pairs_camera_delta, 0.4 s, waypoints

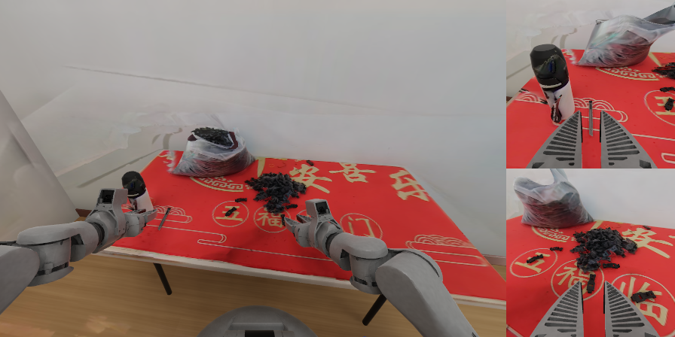R 138 177 708, -23 1 97, 96 -14 23, 37. L -347 146 679, 0 2 100, 100 2 0, 32. Base. Camera 605, 1 -84 -55

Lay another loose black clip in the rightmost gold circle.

R: position x=-6 y=+7 z=+18 rotation rx=+0.4 ry=+0.3 rz=+0.2 grip=+2 | L: position x=+0 y=+0 z=+0 grip=+1 | base forward=+0 left=+0 turn_left=+0.0
